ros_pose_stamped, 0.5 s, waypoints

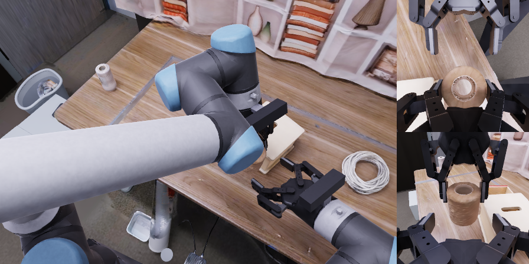R 401 -24 204, 38 82 -42, 91 -42 0, 85. L 426 30 206, -18 -38 -91, -91 42 0, 58. Camera 109 0 795, 44 25 -86, 50 -87 0
right_pose: {position: {x: 0.4013, y: -0.0236, z: 0.2039}, orientation: {x: -0.712, y: -0.453, z: -0.453, w: 0.288}}
right_gripper: {position: 0.0849}
left_pose: {position: {x: 0.4263, y: 0.0303, z: 0.2064}, orientation: {x: 0.524, y: -0.824, z: 0.117, w: 0.182}}
left_gripper: {position: 0.0580}

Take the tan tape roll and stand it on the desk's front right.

right_pose: {position: {x: 0.4259, y: 0.0296, z: 0.1729}, orientation: {x: -0.711, y: -0.453, z: -0.453, w: 0.288}}
right_gripper: {position: 0.0835}
left_pose: {position: {x: 0.4265, y: 0.0306, z: 0.2064}, orientation: {x: 0.524, y: -0.824, z: 0.117, w: 0.182}}
left_gripper: {position: 0.0180}
